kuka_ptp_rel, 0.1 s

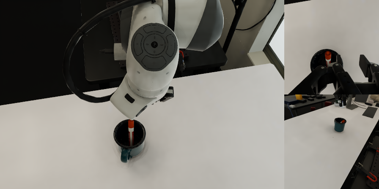R joints -10 10 -4 -117 -2 109 -4, 468 -130 236, -32 5 -95, 19 98 -1, 37. Camera 836 -219 816, -55 12 -82, 21 98 0

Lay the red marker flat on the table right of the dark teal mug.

PTP_REL {A1 -0.61, A2 2.70, A3 -0.27, A4 2.53, A5 0.48, A6 -0.98, A7 -0.15}
GRIP(37.9)
